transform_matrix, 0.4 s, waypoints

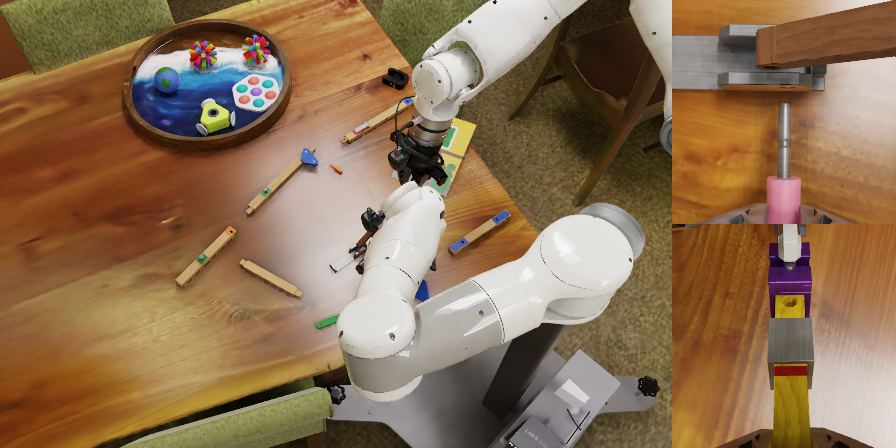R 373 78 139, 2 19 -98, 99 -13 0, 12. L 329 203 33, 26 -3 -97, -13 -99 0, 10. Camera -33 693 1204, 36 -36 -86, -71 -70 0
right matrix: 0.128 0.992 0.021 0.373 0.973 -0.129 0.190 0.078 0.191 -0.004 -0.982 0.139; gripper: 0.012
left matrix: 0.958 -0.125 0.257 0.329 -0.121 -0.992 -0.034 0.203 0.259 0.001 -0.966 0.033; gripper: 0.010

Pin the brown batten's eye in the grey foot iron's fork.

right matrix: 0.127 0.992 0.024 0.373 0.974 -0.129 0.188 0.078 0.190 -0.001 -0.982 0.136; gripper: 0.000
left matrix: 0.959 -0.126 0.254 0.327 -0.121 -0.992 -0.036 0.203 0.257 0.004 -0.966 0.028; gripper: 0.000
